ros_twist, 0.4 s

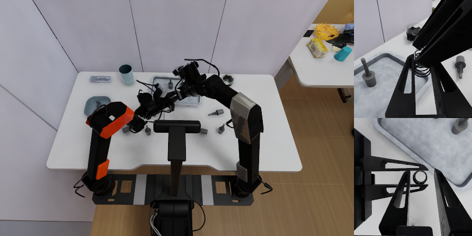R 377 -34 180, 53 36 -76, 56 -83 0, 27. L 375 -31 163, 57 -82 -1, -82 -57 1, 17. Camera -163 -8 873, 49 -1 -87, 1 -100 2

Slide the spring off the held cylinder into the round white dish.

right_twist: {linear: {x: -0.002, y: 0.002, z: -0.008}, angular: {x: 0.00, y: 0.03, z: 0.00}}
right_gripper: {position: 0.005}
left_twist: {linear: {x: 0.002, y: 0.000, z: -0.011}, angular: {x: 0.02, y: 0.03, z: 0.01}}
left_gripper: {position: 0.003}
